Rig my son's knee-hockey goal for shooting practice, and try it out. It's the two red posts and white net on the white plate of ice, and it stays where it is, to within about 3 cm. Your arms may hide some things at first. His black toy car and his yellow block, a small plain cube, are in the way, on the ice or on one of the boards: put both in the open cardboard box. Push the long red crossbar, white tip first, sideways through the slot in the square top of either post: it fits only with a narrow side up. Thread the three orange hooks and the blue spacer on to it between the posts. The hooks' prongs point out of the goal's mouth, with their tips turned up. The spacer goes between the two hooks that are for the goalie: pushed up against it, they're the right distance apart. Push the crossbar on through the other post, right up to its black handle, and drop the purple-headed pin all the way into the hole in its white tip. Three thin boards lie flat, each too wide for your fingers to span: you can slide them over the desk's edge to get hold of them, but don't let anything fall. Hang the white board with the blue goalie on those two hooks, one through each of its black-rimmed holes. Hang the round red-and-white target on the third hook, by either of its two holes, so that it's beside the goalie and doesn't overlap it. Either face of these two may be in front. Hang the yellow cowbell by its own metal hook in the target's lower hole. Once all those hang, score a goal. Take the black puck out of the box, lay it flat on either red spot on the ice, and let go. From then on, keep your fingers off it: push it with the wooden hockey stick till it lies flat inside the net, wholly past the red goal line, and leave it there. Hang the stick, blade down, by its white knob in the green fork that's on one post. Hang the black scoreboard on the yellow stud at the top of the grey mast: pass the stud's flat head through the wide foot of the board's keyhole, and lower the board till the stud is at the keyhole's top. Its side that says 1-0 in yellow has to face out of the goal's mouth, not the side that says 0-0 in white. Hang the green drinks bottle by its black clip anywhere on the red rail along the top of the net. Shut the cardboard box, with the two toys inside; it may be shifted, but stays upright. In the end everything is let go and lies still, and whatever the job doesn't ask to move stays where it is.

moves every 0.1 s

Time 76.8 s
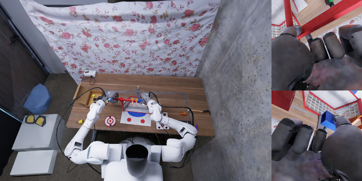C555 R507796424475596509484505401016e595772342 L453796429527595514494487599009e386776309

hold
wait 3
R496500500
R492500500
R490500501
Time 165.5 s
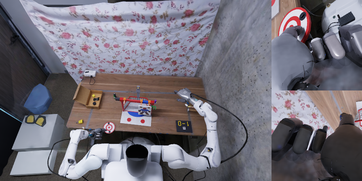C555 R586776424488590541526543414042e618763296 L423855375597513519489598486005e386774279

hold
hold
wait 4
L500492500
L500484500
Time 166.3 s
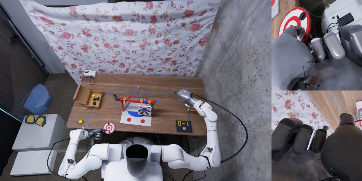C555 R586776424488590541526543414042e618763296 L423854374597514519489598485005e386774279

L500469502
L500461502
L503456506507501501499e490481488
L507455509513501501499e491478481
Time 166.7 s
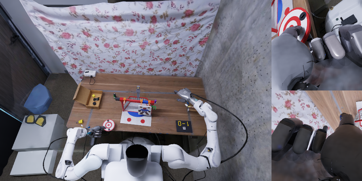C555 R586776424488590541526543414042e618763296 L425838376597512520490599491005e384770275

L513462508521503502499
L519469509527504503499
L526477507529505501499
L528481508529505500499
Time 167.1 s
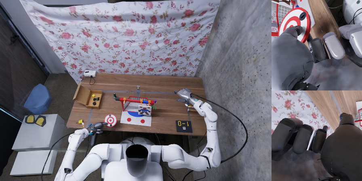C555 R586776424488590541526543414042e618763296 L432825382598509517486594532005e388768263

L529487508529505500499
L530489511530504500499
L530493515529504500499
L530494520529504500499
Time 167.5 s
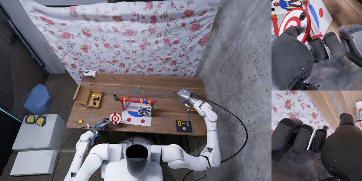C555 R586776424488590541526543414042e618763296 L443821387599504513488571570005e397776260

L529493526531504500499
L529493530531504500499
L528493537530504500499
L526490543531504500499
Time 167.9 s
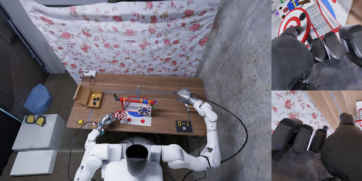C555 R586776424488590541526543414042e618763296 L455819396600502506494534594005e408791275

L521488544526503500499
L516488544520502500499
L508490534511501499499
L504492525504500499499
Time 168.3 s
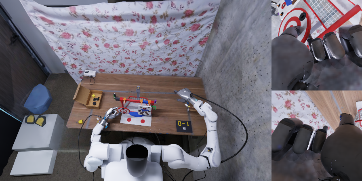C555 R586776424488590541526543414042e618763296 L460817409600501503497513599005e416798295

L501494512
L500496505
L500497502
L500497502
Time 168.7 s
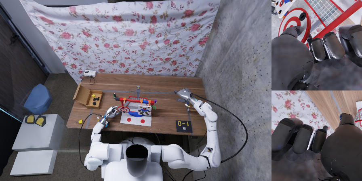C555 R586776424488590541526543414042e618763296 L460817411600501503497512599005e416798297

L500497501
L500497501
L500497501
L500498501
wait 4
L500500504
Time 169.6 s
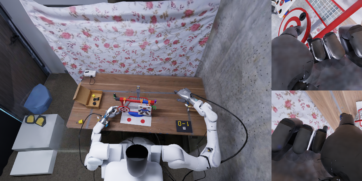C555 R586776424488590541526543414042e618763296 L461816411600500504496512599005e416798298

L500500507501500499499
L501499509
L502500509
L502499505
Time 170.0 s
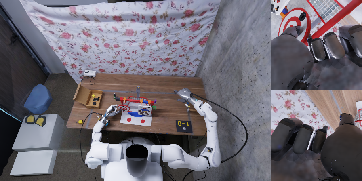C555 R586776424488590541526543414042e618763296 L461816414600499504496511599005e417798301

L502500504
L502500506
L501499508
L501499508
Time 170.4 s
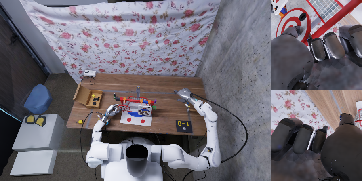C555 R586776424488590541526543414042e618763296 L461816416600500503497510599005e417798303

L500499506
L500499504
L500500503
L500500502
L499500502
L499500502
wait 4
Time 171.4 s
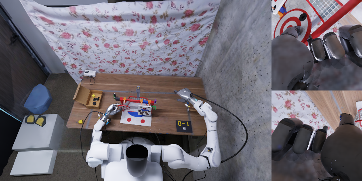C555 R586776424488590541526543414042e618763296 L462816417600500503497511599005e417798304

L499500498497499501499
L499500496495499502499
L498500491494499503499
L499501490494499504499
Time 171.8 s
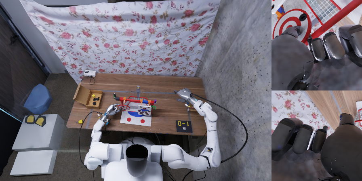C555 R586776424488590541526543414042e618763296 L461816417600502505495518598005e415798298

L499501490494499504499
L500500490494499503499
L501500495497500502499
L502500500
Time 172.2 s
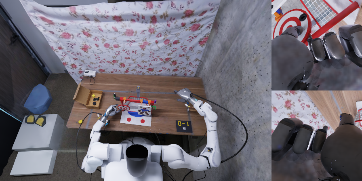C555 R586776424488590541526543414042e618763296 L461816415600506507492524597005e413797292

L502500502
L502499504
L502499506
L502499505
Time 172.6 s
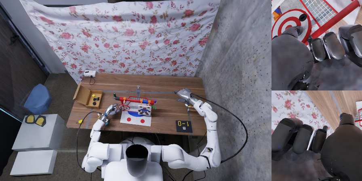C555 R586776424488590541526543414042e618763296 L461816417600506506492524597004e413797293

L501499502
hold
hold
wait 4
L500500497497500502499
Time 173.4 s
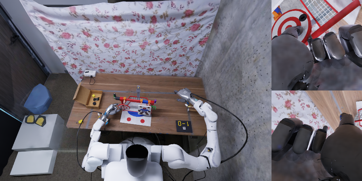C555 R586776424488590541526543414042e618763296 L461816417600507506493525597004e412797293

L499501495494500503499
L496499494494499503499
L495499494494499503499
L498499498497499502499
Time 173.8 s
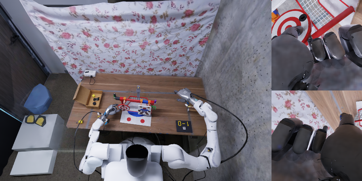C555 R586776424488590541526543414042e618763296 L460816416599511506491532594004e409795289

L500499503
L500500504
L500499506
L500499508
